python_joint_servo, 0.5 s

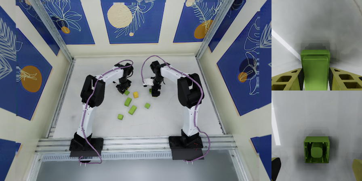R joints 21 120 90 -56 -8 -67, 374 -138 35, 0 15 -99, 100 -4 -1, 91. L joints -30 132 106 -64 1 -82, 380 80 18, -2 0 -100, 78 -62 -2, 31. Camera -113 -5 851, 51 0 -86, -2 -100 -1
right.servo_j([0.372, 2.102, 1.571, -0.984, -0.145, -1.168])
right.gripper.move(0.091)
left.servo_j([-0.527, 2.307, 1.848, -1.120, 0.012, -1.424])
left.gripper.move(0.031)

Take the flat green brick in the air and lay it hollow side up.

right.servo_j([0.257, 1.897, 1.400, -0.880, -0.589, -1.258])
right.gripper.move(0.092)
left.servo_j([-0.481, 1.995, 1.602, -0.908, 0.219, -1.263])
left.gripper.move(0.019)
